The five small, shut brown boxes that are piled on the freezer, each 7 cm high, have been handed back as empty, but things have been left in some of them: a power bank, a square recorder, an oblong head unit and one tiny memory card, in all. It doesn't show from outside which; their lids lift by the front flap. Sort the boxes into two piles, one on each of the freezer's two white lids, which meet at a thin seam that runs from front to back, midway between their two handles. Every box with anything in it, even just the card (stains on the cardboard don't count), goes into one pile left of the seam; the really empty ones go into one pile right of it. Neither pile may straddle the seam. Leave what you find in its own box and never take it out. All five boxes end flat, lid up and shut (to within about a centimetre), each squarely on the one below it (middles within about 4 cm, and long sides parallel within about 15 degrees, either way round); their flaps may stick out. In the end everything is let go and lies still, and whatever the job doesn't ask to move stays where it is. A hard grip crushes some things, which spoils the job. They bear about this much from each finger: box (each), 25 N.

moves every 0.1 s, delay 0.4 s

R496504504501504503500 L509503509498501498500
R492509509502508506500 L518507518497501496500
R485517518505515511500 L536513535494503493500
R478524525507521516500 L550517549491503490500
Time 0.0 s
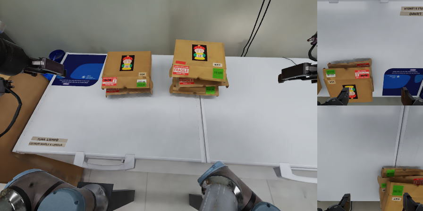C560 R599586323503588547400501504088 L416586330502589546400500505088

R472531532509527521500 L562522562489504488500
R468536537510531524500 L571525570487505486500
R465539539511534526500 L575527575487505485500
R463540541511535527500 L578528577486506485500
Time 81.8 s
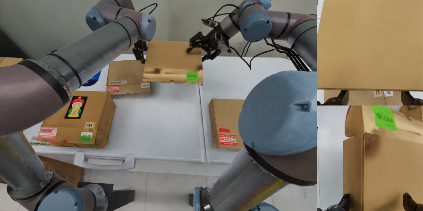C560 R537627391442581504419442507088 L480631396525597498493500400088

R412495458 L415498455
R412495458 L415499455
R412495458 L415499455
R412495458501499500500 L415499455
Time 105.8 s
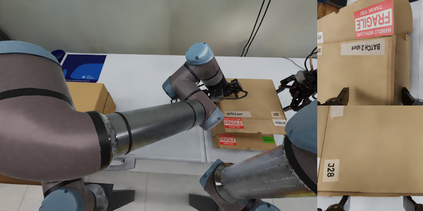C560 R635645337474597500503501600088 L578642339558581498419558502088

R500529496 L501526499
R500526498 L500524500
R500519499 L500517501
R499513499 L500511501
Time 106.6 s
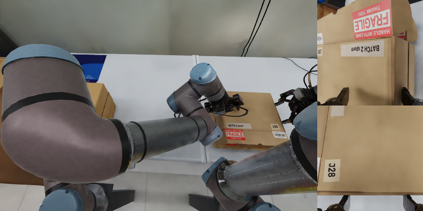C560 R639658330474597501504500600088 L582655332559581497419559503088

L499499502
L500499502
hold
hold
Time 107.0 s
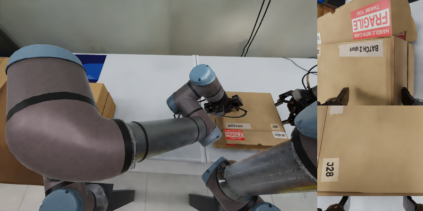C560 R639660330474597501504500600088 L582656332559581497419559503088

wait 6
L493497500
L486494500
L483476500
L481459501
L484443500
L486431500
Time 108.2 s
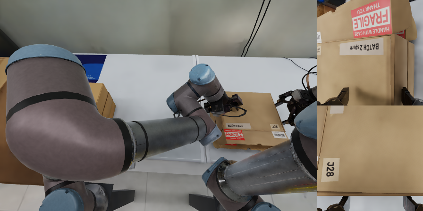C560 R638660330474597501504500600088 L581656332559581497419559503088

L486436501
L484444501
L467456502
L451464503
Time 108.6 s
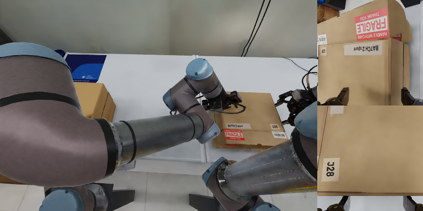C560 R638660330474597501504500600088 L577648332559581497419559503088

R505499500 L429471504
R510499499 L411477505
R513495499 L399480505
R514492498 L392482505
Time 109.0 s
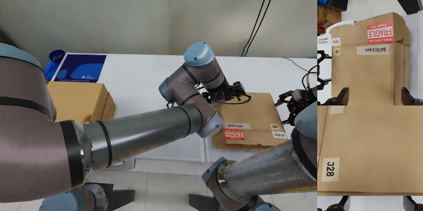C560 R638660330474597501504500600088 L573634333559581497419559503088

R512483499 L388484505
R510476499 L387485505
R509465499 L386485505
R508455499 L386486505
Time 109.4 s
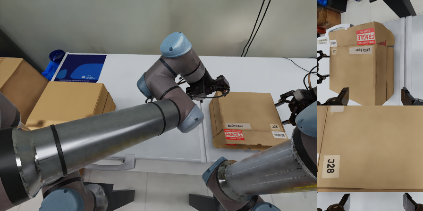C560 R640659330474597502504500600088 L554628334559581497419559503088

R510447499 L386486504
R512442499 L386486504
R515439498 L387485504
R517437498 L387485504
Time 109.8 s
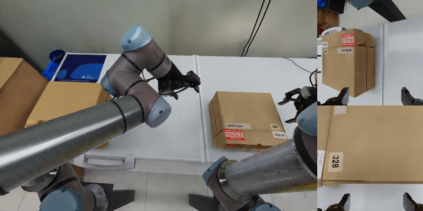C560 R643654330474597501504500600088 L527624335559581497419559504088

R518437498 L387485504
R519437498 L387485504
R518441498 L387485504
R517445498 L387484504
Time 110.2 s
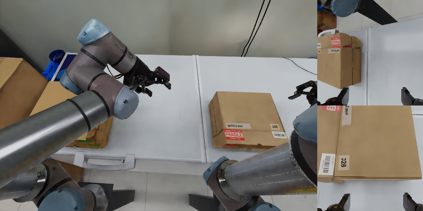C560 R646641330474597501504500600088 L500620336559581497419559504088

R515453498 L392484504
R513461498 L396485503
R511469498 L413487502
R509475499 L429489502
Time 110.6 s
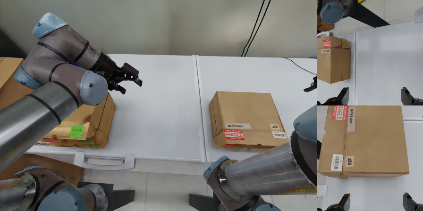C560 R650626330474597501504500600088 L473617338559581497419559503088

R506483499 L452493501
R504489499 L470496500
R502494499 L484498500
R501497499 L492499500
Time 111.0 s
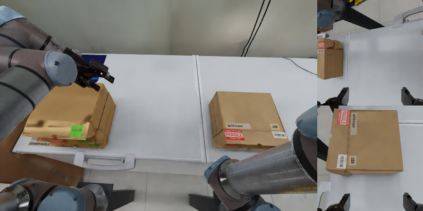C560 R653616329474597502504500600088 L448614338559581497419559503088

L496499500
hold
hold
hold
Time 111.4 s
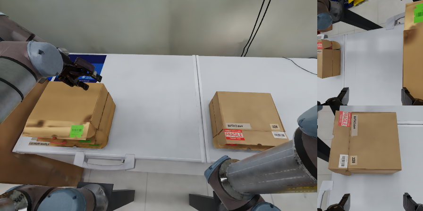C560 R654613329474597502504500600088 L439612338559581497419559503088

hold
hold
hold
hold
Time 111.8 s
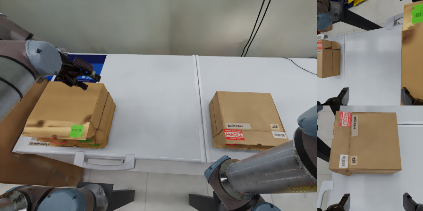C560 R654612329474597501504500600088 L438612338559581497419559503088

hold
hold
hold
hold
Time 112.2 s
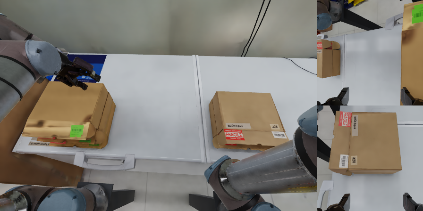C560 R654612329474597501504500600088 L438612338559581497419559503088

hold
hold
hold
hold
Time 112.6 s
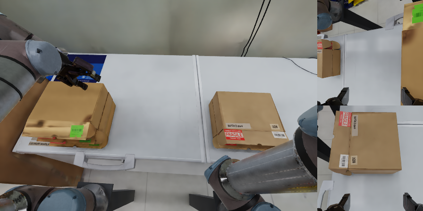C560 R654612329474597501504500600088 L438612338559581497419559503088

done
